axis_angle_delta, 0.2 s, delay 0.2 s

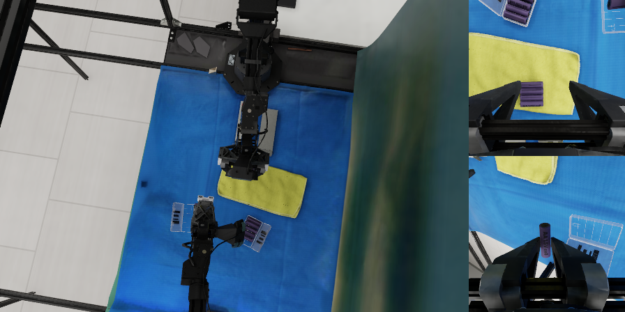R -82 -53 122, -15 50 -85, 1 -86 -50, 13. L 20 69 123, 0 -51 -86, -100 -2 1, 65. Camera 25 -94 1302, -3 18 -98, 99 16 0

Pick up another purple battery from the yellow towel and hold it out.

right position: -5.8 -0.2 -6.6; rotation: -0.92 0.29 0.27 13.2; gripper: 0.5
left position: 2.3 4.6 -6.5; rotation: 1.00 0.03 0.06 18.5; gripper: 6.7
